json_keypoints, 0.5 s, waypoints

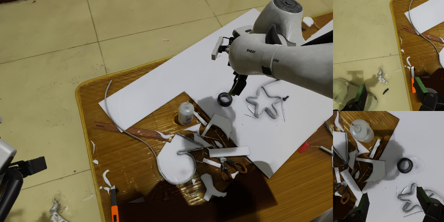R 527 -307 216, 10 11 -99, 83 -56 2, 88. L 342 335 380, 46 0 -89, 1 -100 1, 88. Camera 80 67 936, 49 -14 -86, -28 -96 0
{"right": {"points": [514.9, -320.2, 334.4, 482.1, -276.8, 214.7, 571.0, -337.3, 216.6]}, "left": {"points": [286.4, 335.1, 486.2, 342.7, 281.1, 380.3, 341.5, 388.7, 379.5]}}

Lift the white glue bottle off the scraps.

{"right": {"points": [556.0, -317.9, 285.4, 507.2, -258.9, 178.5, 612.7, -279.7, 173.1]}}
